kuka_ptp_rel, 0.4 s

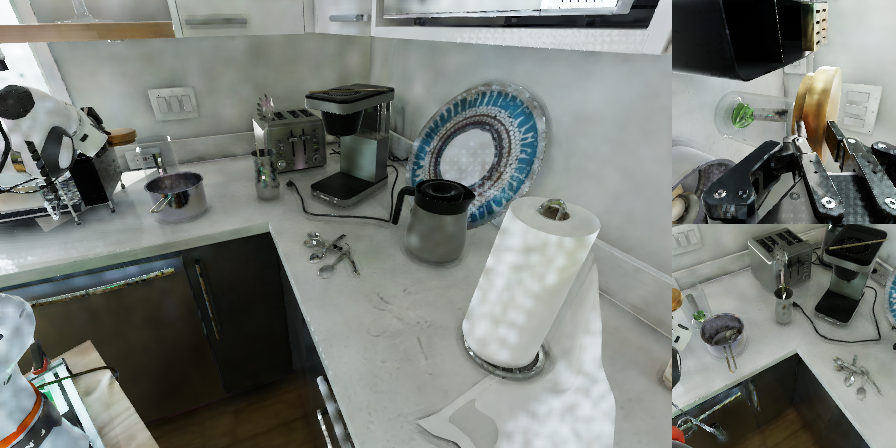R joints 46 3 13 -134 15 200 76, 405 570 246, 53 71 -46, 27 37 89, 25. Camera 147 -557 527, 63 57 -53, 66 -75 -1

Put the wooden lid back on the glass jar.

PTP_REL {A1 9.04, A2 4.37, A3 -10.07, A4 7.63, A5 9.27, A6 -3.82, A7 -7.93}
GRIP(0.4)
